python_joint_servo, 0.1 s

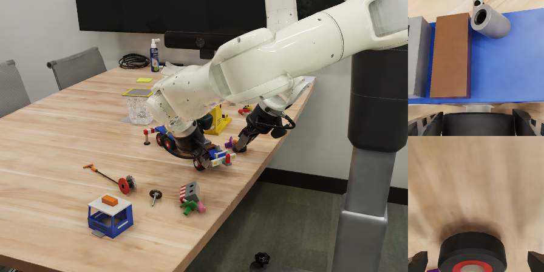R joints 22 -106 -69 -117 25 41 11, 351 -76 29, 50 -9 -86, 18 98 0, 61. L joints 21 -50 7 -73 -15 -14 -54, 430 85 29, -10 -51 -85, -81 53 -22, 46. Camera 47 1043 529, 33 -86 -38, -93 -36 -1
right.servo_j([0.392, -1.848, -1.211, -2.041, 0.441, 0.722, 0.191])
right.gripper.move(0.061)
left.servo_j([0.359, -0.868, 0.130, -1.278, -0.255, -0.243, -0.951])
left.gripper.move(0.046)

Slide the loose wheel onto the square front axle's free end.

right.servo_j([0.362, -1.826, -1.213, -2.021, 0.391, 0.728, 0.221])
right.gripper.move(0.062)
left.gripper.move(0.034)
